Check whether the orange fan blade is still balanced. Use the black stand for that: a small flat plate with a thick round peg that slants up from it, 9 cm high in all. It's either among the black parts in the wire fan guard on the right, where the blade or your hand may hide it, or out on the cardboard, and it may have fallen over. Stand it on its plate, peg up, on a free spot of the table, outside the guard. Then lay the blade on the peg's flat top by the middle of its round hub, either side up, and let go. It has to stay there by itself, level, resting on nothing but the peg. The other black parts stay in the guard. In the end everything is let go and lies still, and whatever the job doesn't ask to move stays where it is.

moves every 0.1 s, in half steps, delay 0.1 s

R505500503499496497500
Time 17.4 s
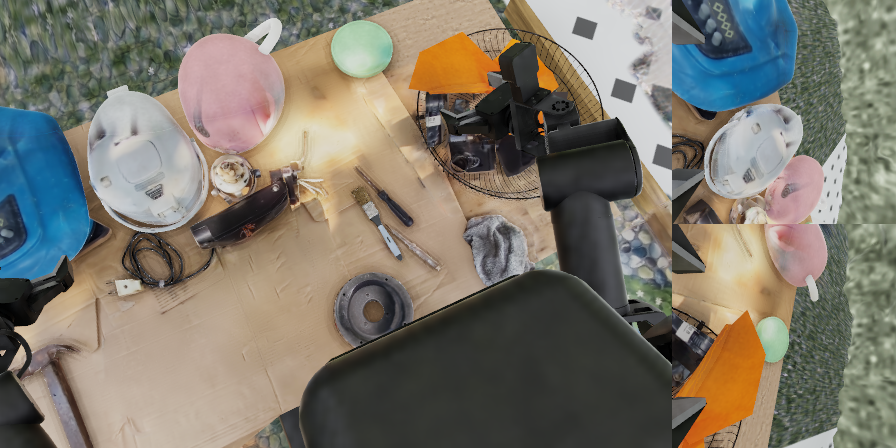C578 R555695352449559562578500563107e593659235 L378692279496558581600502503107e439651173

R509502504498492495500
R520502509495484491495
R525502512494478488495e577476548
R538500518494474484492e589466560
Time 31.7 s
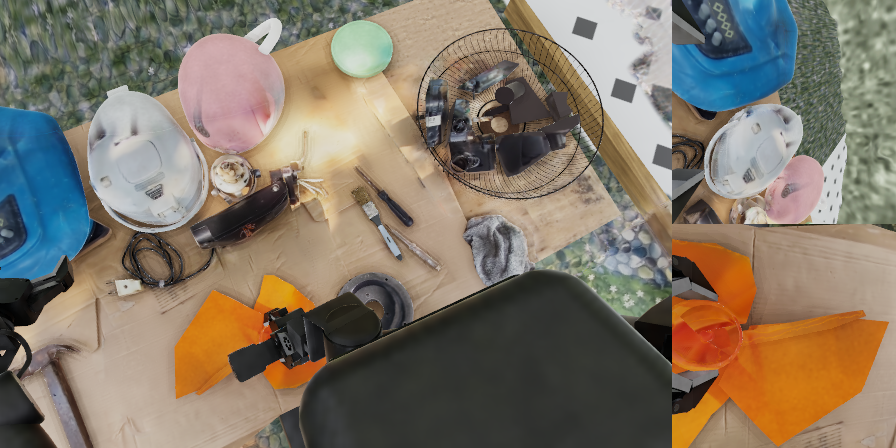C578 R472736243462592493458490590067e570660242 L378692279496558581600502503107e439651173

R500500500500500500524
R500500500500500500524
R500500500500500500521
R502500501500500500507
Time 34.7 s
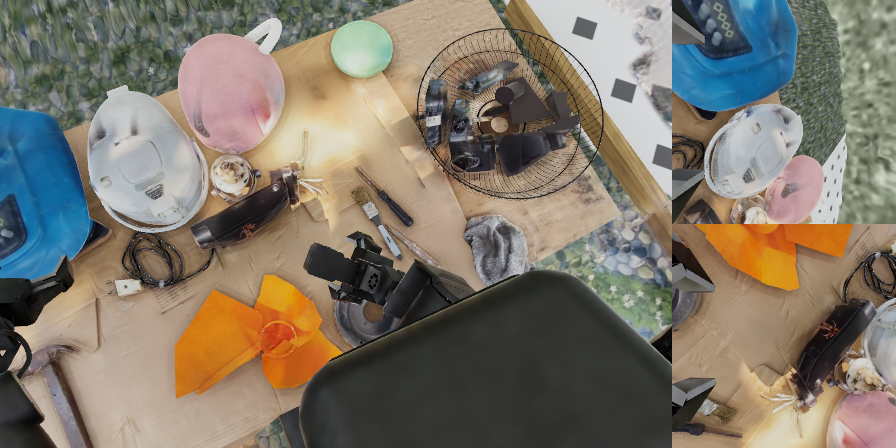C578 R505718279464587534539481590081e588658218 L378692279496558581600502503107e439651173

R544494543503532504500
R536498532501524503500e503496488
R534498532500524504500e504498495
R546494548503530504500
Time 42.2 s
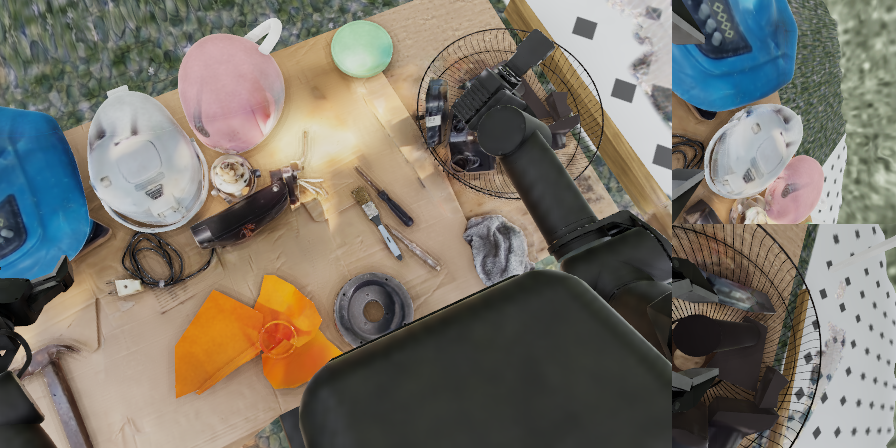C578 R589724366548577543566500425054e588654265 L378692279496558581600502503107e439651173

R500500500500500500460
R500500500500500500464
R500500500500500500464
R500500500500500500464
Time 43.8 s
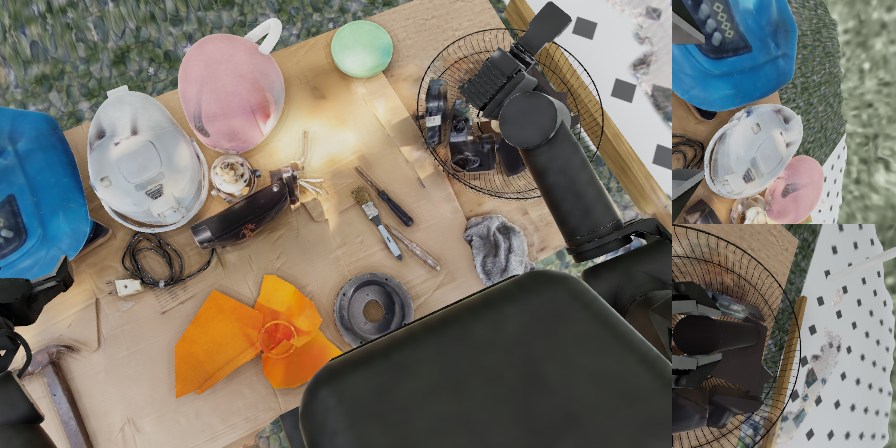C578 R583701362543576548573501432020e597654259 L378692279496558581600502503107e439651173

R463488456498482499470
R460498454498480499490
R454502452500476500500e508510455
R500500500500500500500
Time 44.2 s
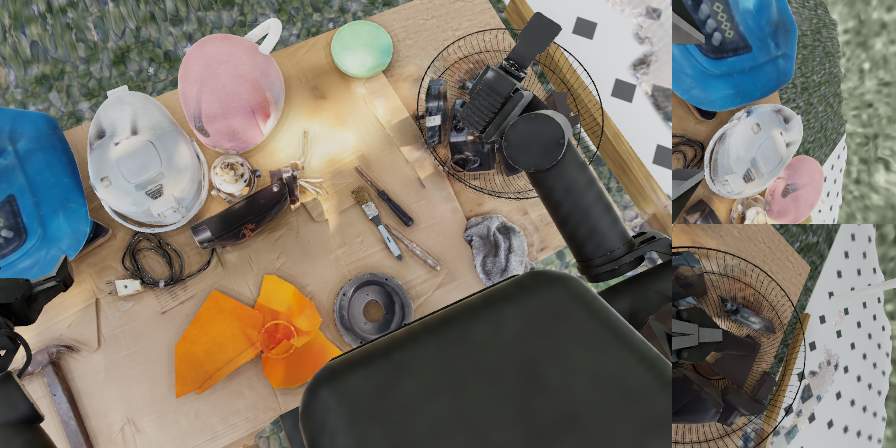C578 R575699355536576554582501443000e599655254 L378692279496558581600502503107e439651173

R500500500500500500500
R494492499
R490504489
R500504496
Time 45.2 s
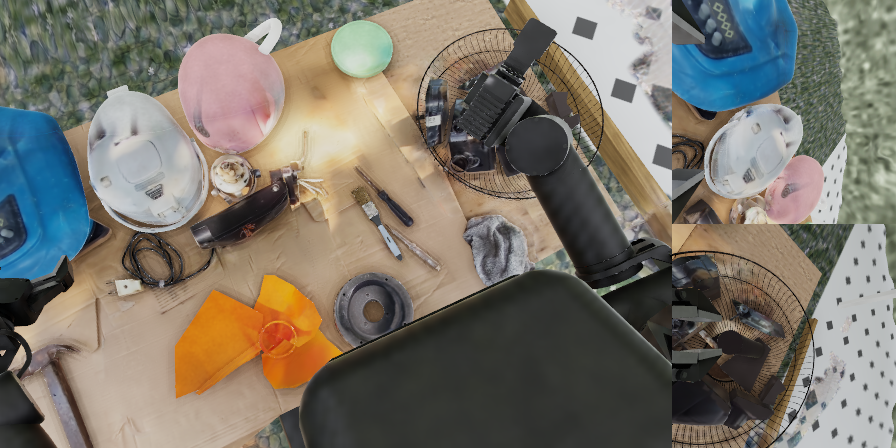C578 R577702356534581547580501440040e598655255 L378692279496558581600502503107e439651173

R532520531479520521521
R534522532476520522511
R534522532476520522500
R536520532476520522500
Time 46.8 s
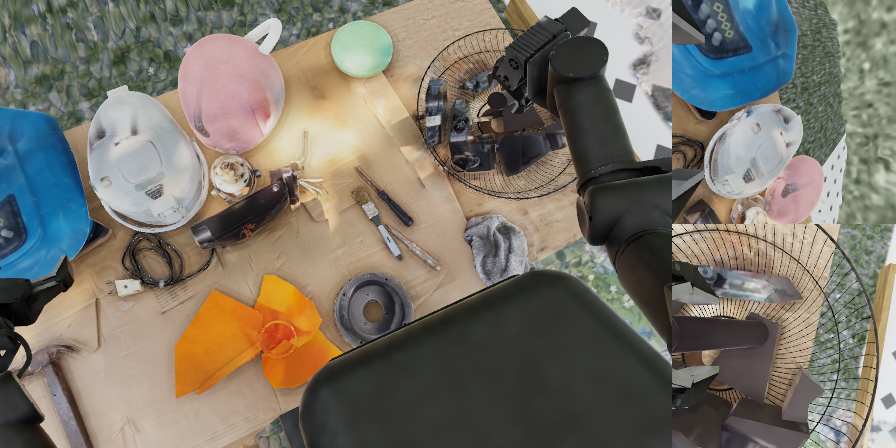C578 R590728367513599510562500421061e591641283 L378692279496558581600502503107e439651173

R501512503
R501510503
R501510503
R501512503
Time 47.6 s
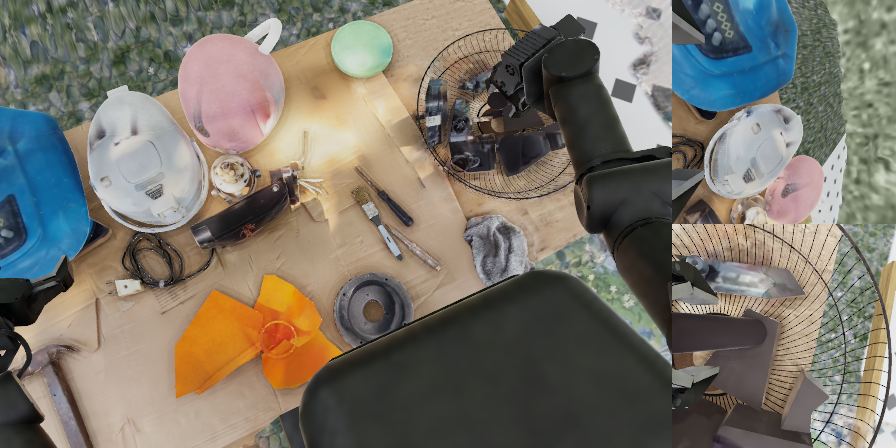C578 R590732367513599510562499421061e590639286 L378692279496558581600502503107e439651173

R501498503500500500460
R502500501500500500460
R500500500500500500467
R500500500500500500467
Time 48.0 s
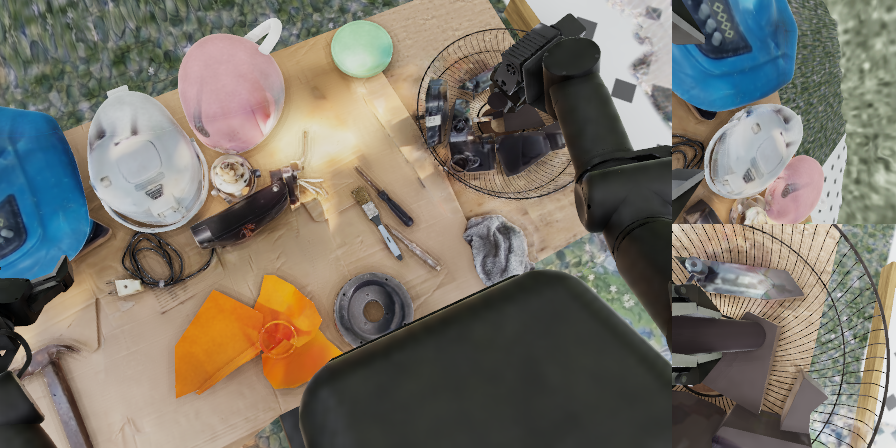C578 R591732367513599510562500421033e590639287 L378692279496558581600502503107e439651173

R500500500500500500467
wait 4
R499492502
R496484503
R493458506
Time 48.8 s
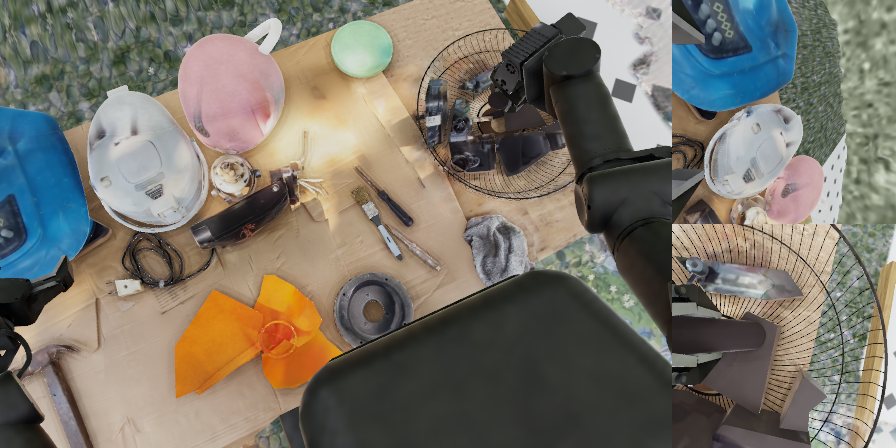C578 R591730368514599510562499421033e590640285 L378692279496558581600502503107e439651173

R490440506
R482422505502498501490
R477412498502496501490
R461418479504488502490
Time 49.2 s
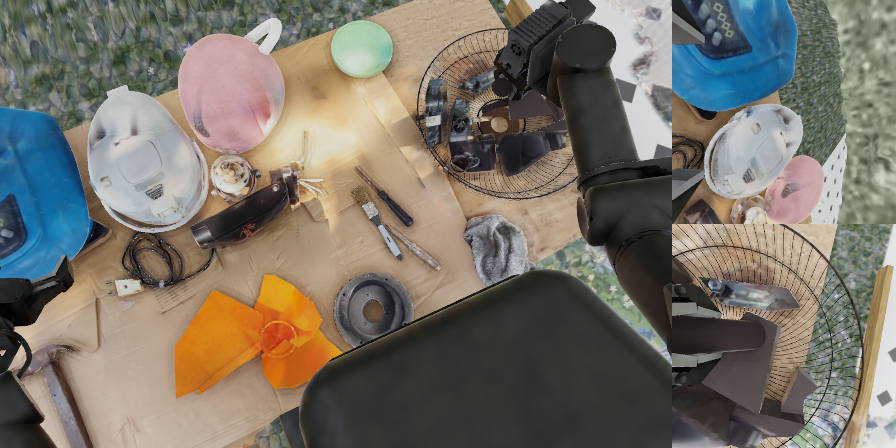C578 R587715368514599509563499422033e592643281 L378692279496558581600502503107e439651173

R449428463502484501490
R444458451502482501490
R445478454502480501490
R458490444499478493490e589472489
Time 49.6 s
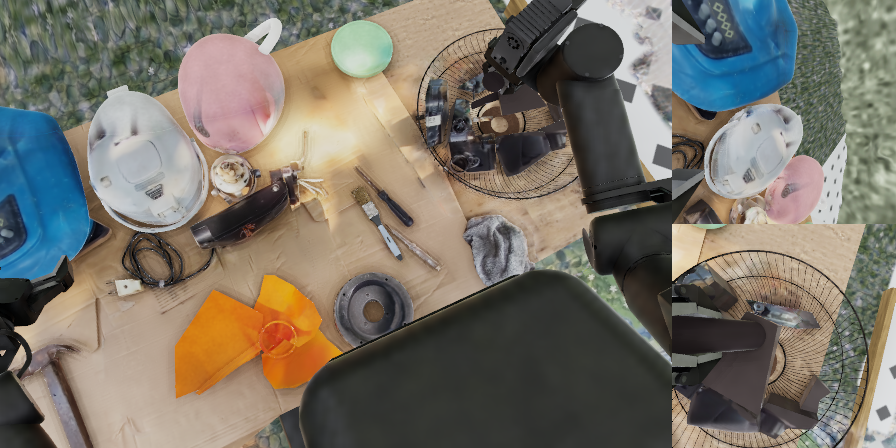C578 R576704360510599513571502430033e598646274 L378692279496558581600502503107e439651173

R472496465498484495490
R470500466499484497490
R454498458500484500490
R444500449500480500490
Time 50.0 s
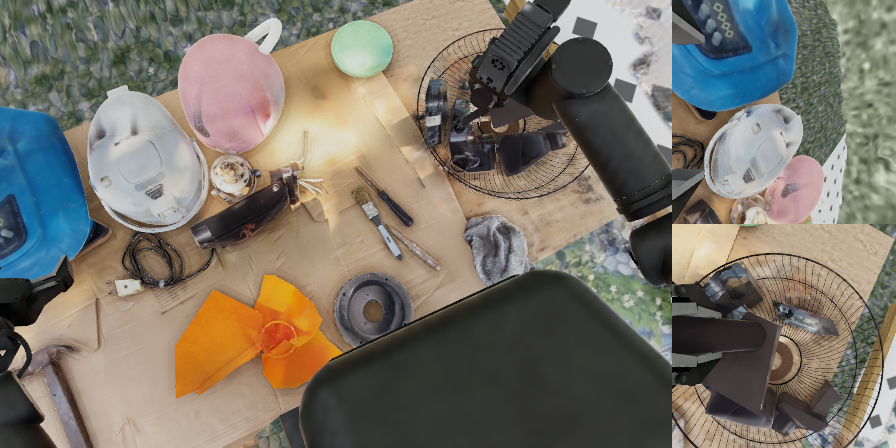C578 R568702352510599513578500438033e608643273 L378692279496558581600502503107e439651173

R464502463500486500490
R464506463500486500490e518490500
R454508456498484499490e514490502
R446510450499480497490
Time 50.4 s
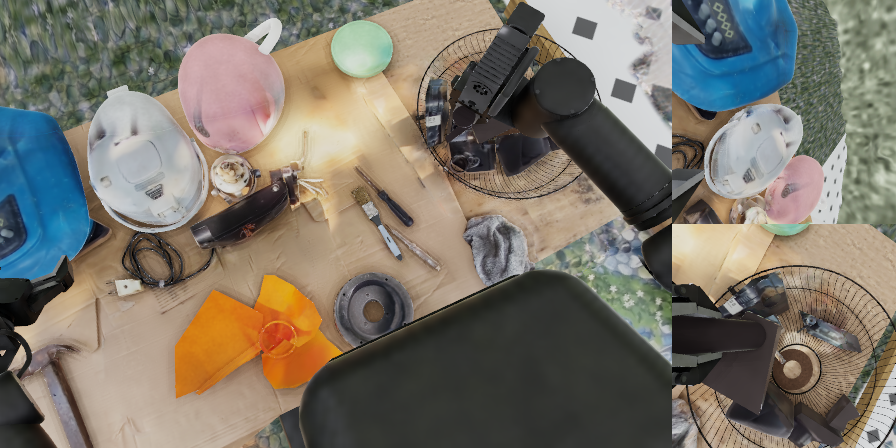C578 R559704344509599514585500447033e610643271 L378692279496558581600502503107e439651173

R460504468500486500490
R461508466499486502490
R454512458500484500490e505496504
R443516448500480500490e501496507
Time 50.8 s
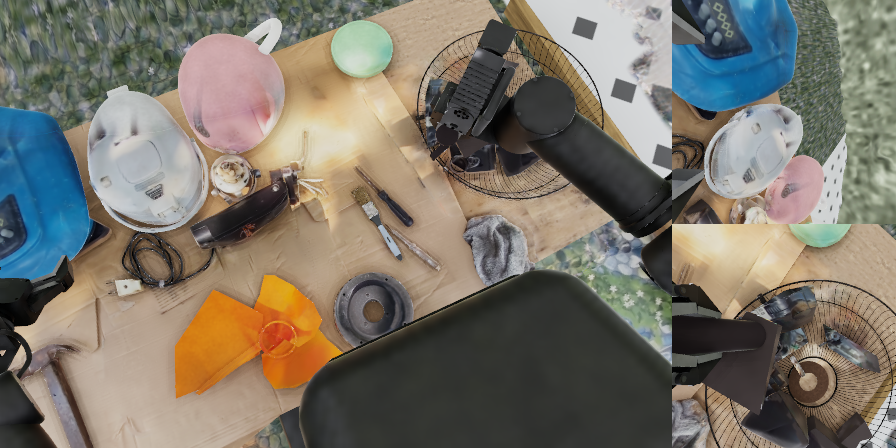C578 R550705336507599515590500457033e610643271 L378692279496558581600502503107e439651173

R461508466500484500490
R459508469500486500490
R449510463502484501490
R440514449499480502490e488502507
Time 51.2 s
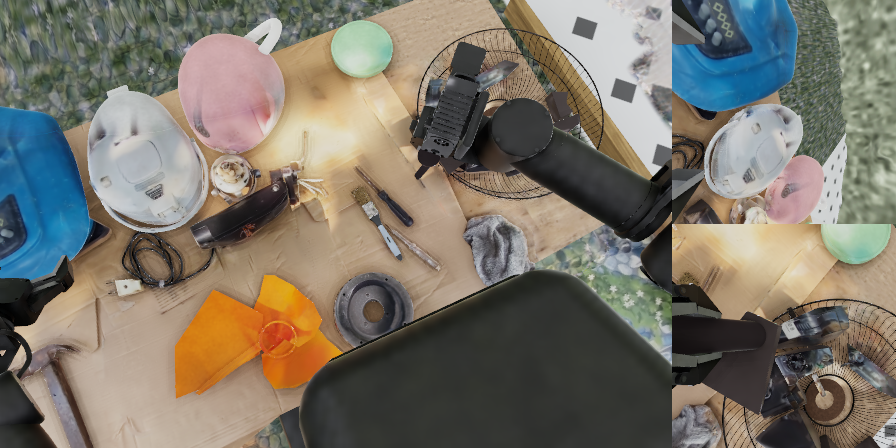C578 R542708328506598516595499467033e609643271 L378692279496558581600502503107e439651173

R459510465499486502490e496492514
R462508469500486500490
R451508463502484501490
R440512449500480500490
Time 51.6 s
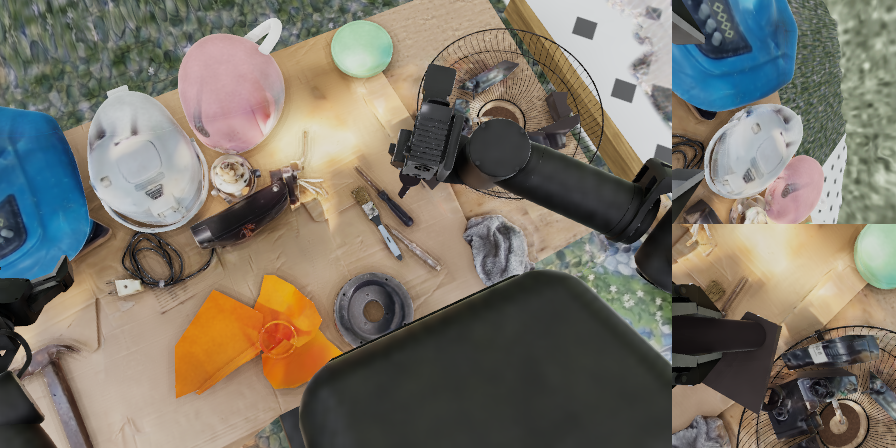C578 R533710320504598517598499478033e607644272 L378692279496558581600502503107e439651173

R459508465500486500490
R458508467499486502490e484498515
R451510463499484502490e479498517
R444512455500480500490
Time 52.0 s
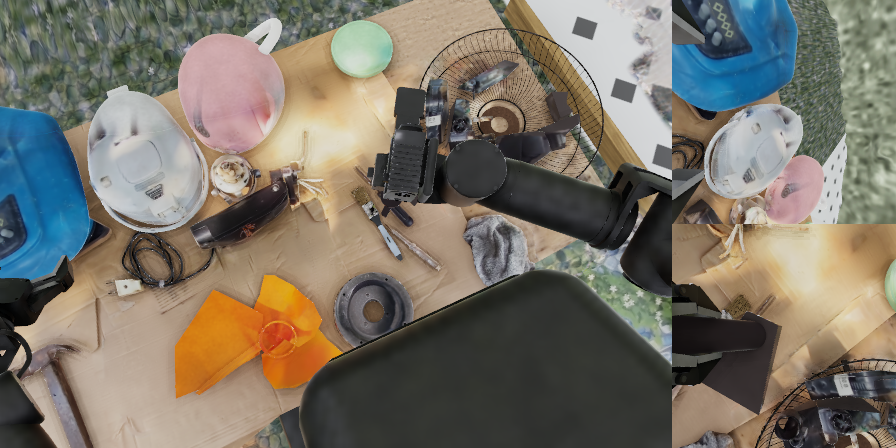C578 R524713312502599516599499489033e602646272 L378692279496558581600502503107e439651173

R457508469502486501490
R458510467500488500490
R452512462500484500490
R442514450499480502490e464504510
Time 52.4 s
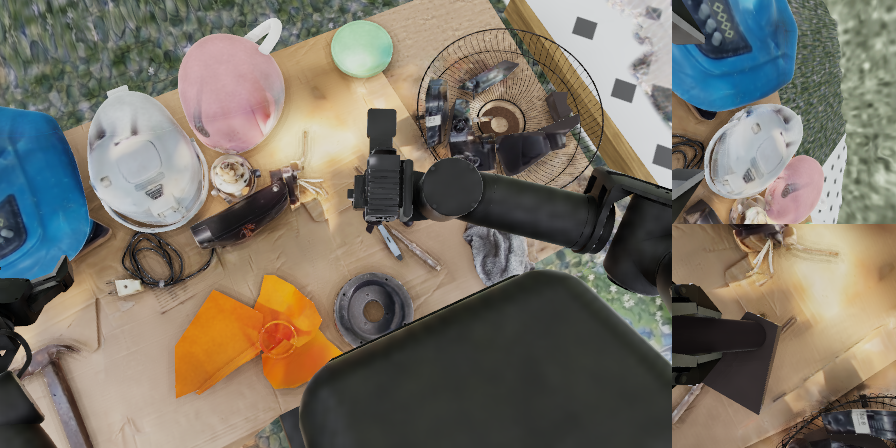C578 R515715304501599517600499500033e597648273 L378692279496558581600502503107e439651173

R458510467499486502490e476498513
R459510469502486501490
R451512463502484501490
R445516452500482500490
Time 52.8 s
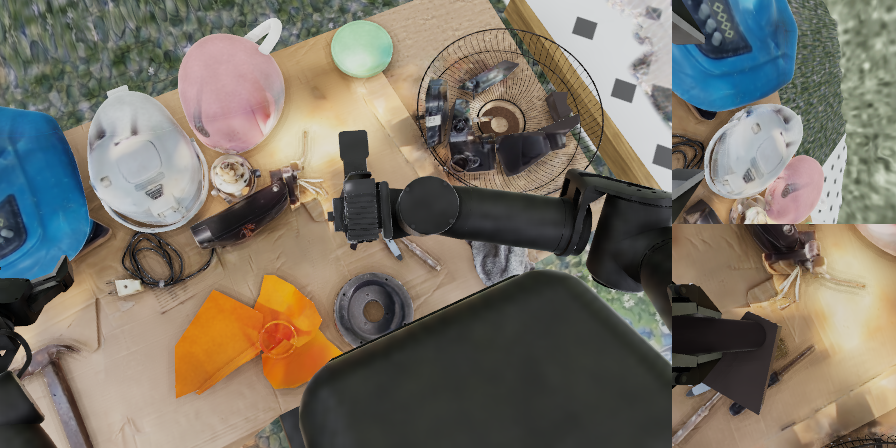C578 R506718296498599517599500511033e591649273 L378692279496558581600502503107e439651173

R460510468500488500490
R466510473499490502490
R468510478500490500490e474496512
R471510477500490500490e475494515
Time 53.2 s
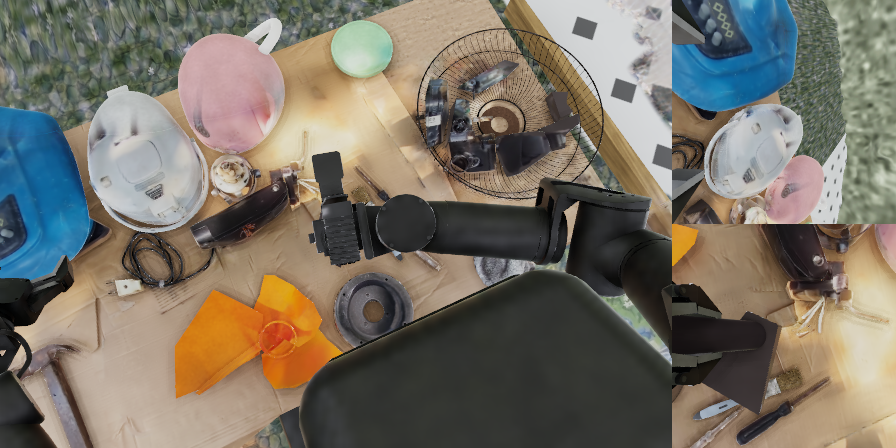C578 R499721290497599516598499519033e585650273 L378692279496558581600502503107e439651173

R476506486502492501490
R482506487500494500490
R485504490
R486502493500496500490
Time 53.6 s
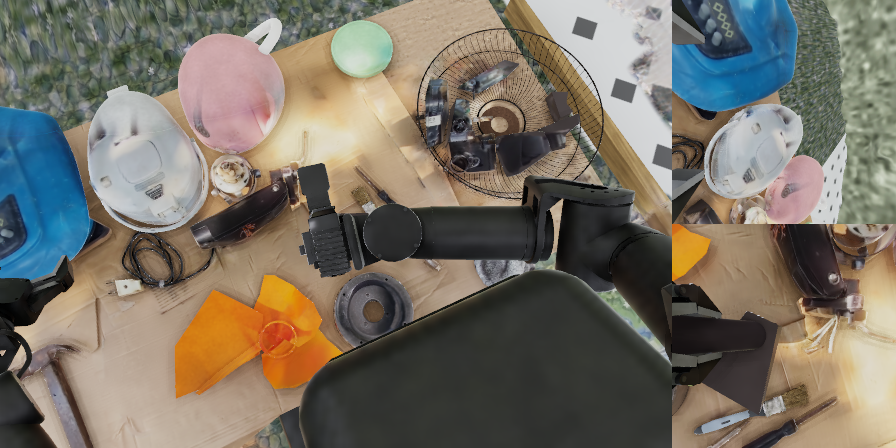C578 R496723287497599516597499523033e582650274 L378692279496558581600502503107e439651173

R486502493
R486504491501496503490
R486504491501496503490e490490515
R490504493e489488519
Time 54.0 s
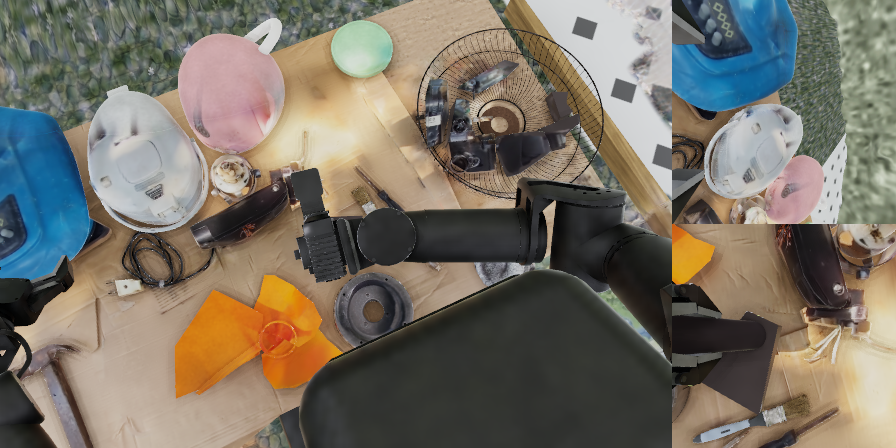C578 R493724285495599516597500525033e580650274 L378692279496558581600502503107e439651173

R495500502
hold
hold
hold
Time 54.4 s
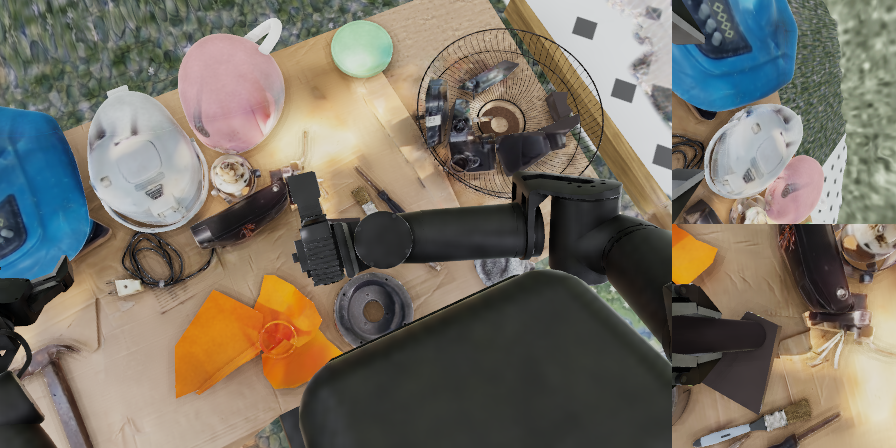C578 R493724285496598517597500526033e579649276 L378692279496558581600502503107e439651173

R497506501
R498514499
R501520498
R501522498
R501522498
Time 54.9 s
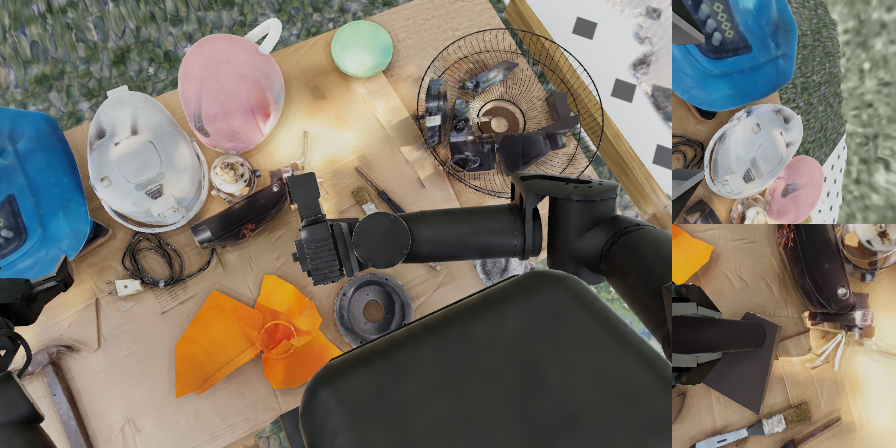C578 R492727285495598517597500526033e578649276 L378692279496558581600502503107e439651173

R500518496e492496507
R500514496e493494510
R502512501
R501512503
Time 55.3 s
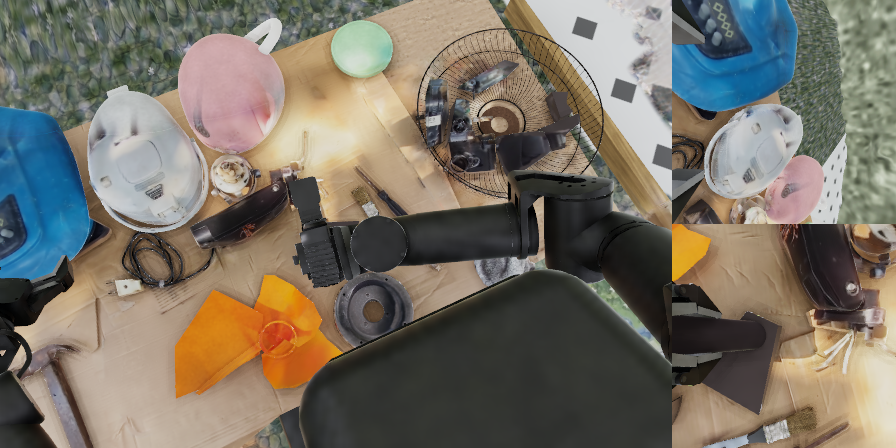C578 R493730285495599517597500526033e577648276 L378692279496558581600502503107e439651173

R500512500
R498506499
hold
R499500497500498500537
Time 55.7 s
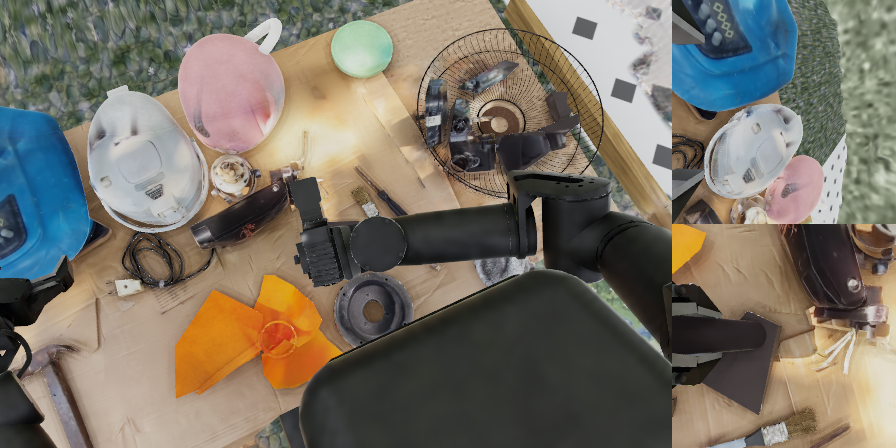C578 R493732285495599517597500526033e577648276 L378692279496558581600502503107e439651173

R501500498500498500537
R500500500500498500532
R500500500500500500513
hold
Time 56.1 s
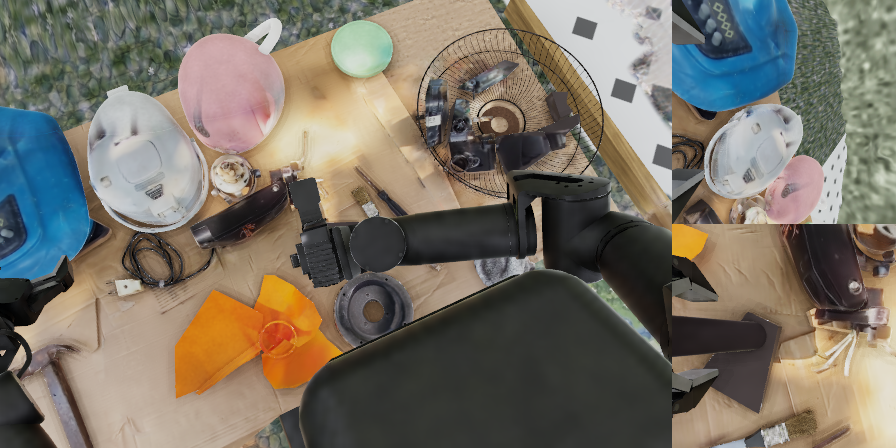C578 R492732285495598517596500526069e577648276 L378692279496558581600502503107e439651173

hold
hold
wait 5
R501488498500500500511 L512504494497504501500
R502474496500500500511 L524506491494506504500
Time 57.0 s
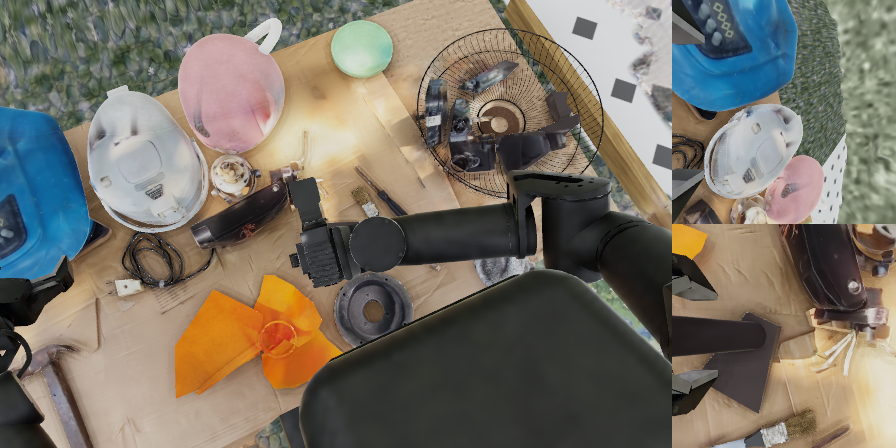C578 R493731285496598517596500526072e578648277 L378692279497558581600503502107e439651172

R504454500499498502507 L546514482489512508500
R512442503496498503500 L564520477485516508500
R507456508 L550518479488512506500
R516466518497498507500 L550516479488514506493
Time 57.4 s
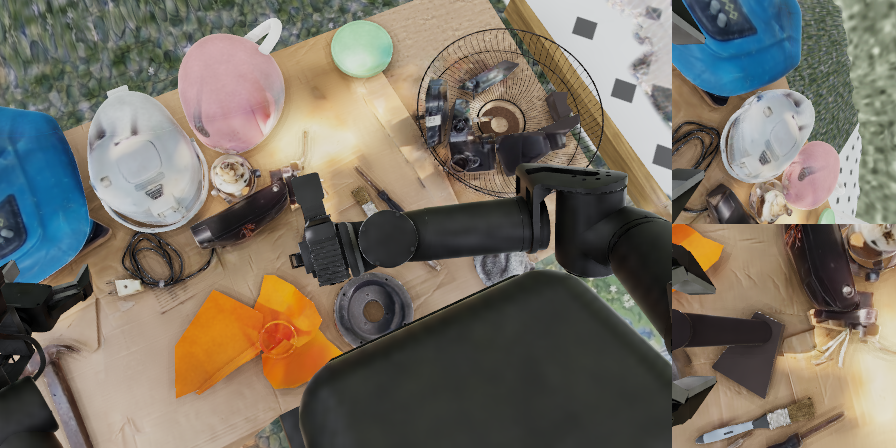C578 R495722284495599515596501527079e583646279 L388694275500564577600507494107e440650167

R529464523495494511500 L560518476485516508493
R539460534494494513500 L571522472484518510494
R523472522496496509500e539470525 L549516481490512506500
R532482531496496509500e545466526 L547516480488512506500
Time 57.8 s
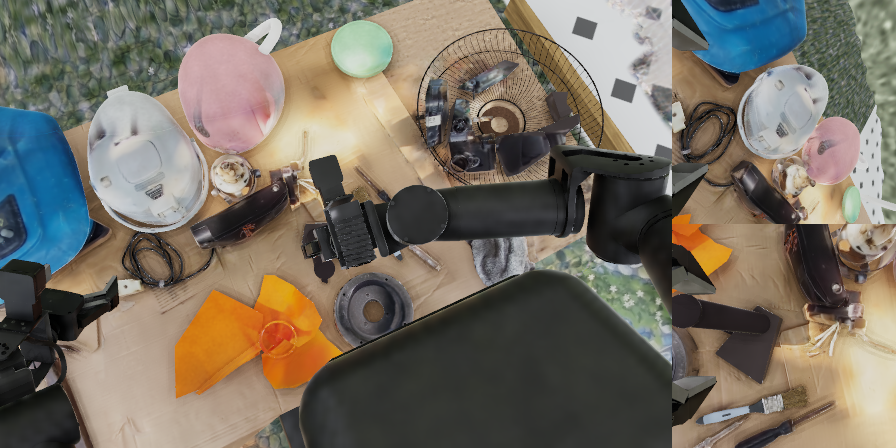C578 R501716288487599510595509530079e593641283 L399697271504571571598512483100e441648161

R545484537493492514500 L556518476485516508500
R561484553492492516500 L570520474484518510500
R539486539495496511500 L549516481488512506500
R539486539496496509500 L549514481489514504493
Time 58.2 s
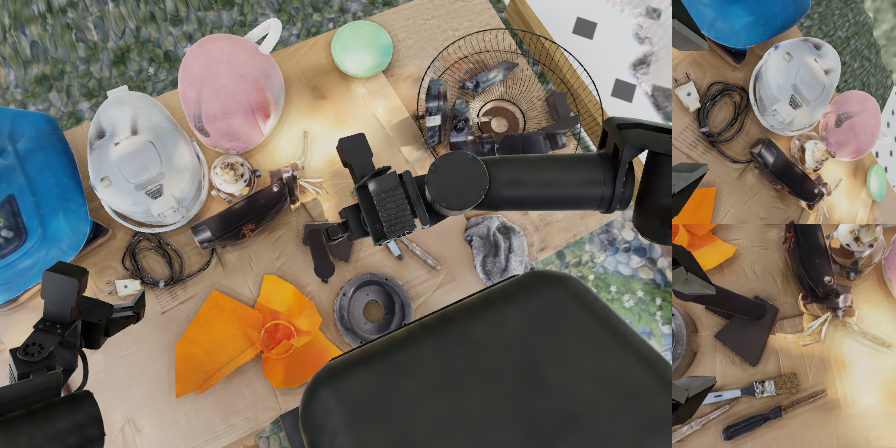C578 R510714295478597504592520535079e604634286 L409700267506577564595515472100e441646156

R545484537490490515500 L556516476487516509493
R560482555490492515500 L568520473485518508495
R543486545495496511500 L551516480488512506500
R542488542495496511500 L549514481488512506500
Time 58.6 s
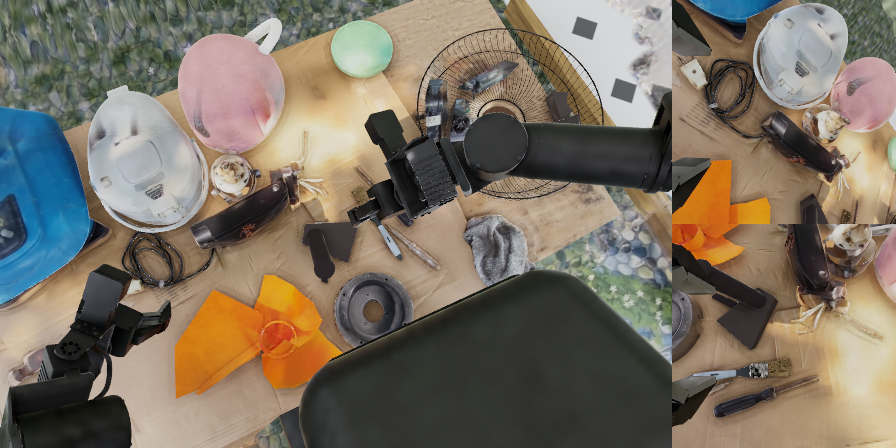C578 R519711302467594495587532538079e612626288 L420703263508583556590518461093e440643153

R547486540490492515500 L558516476487516509500
R561484558491494514500 L567518475485518508500
R541488544496496509500e516484499 L551514482488514506500
R540488541495496511500e512488497 L551514482490514506500
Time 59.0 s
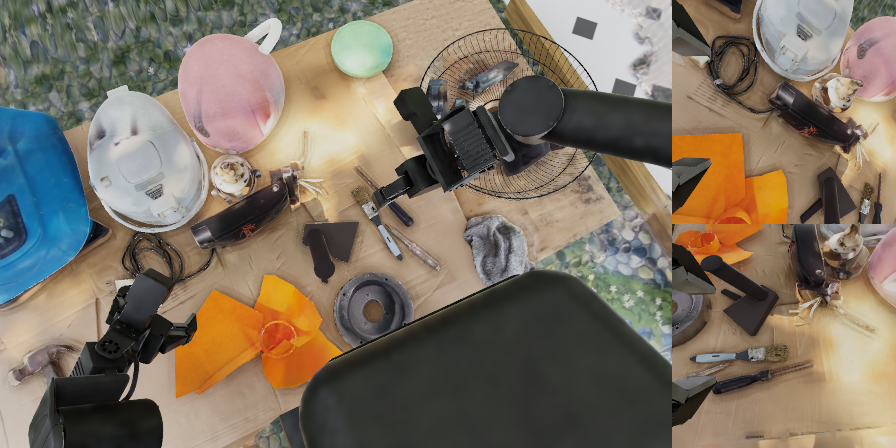C578 R528709309459590488581542541079e617621289 L430707259508588547585519451093e437641153

R546486538490492517500 L557514478488516507500
R562488552490494515500 L568516477485518508500
R540486541496496509500 L549510486490514506500
R534488536497496507500 L553510486491514505500
